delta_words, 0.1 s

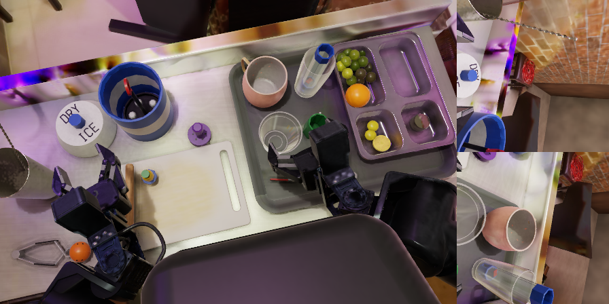R 129 681 194, -29 55 78, 92 -7 39, 107. L -254 631 126, -50 29 82, 85 0 52, 69. Camera 821, 0 98 22, 100 0 0

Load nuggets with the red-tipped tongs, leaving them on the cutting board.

R right 4 up 5 near 2 tipright 1 close 1 L right 0 tipaway 0 open 1
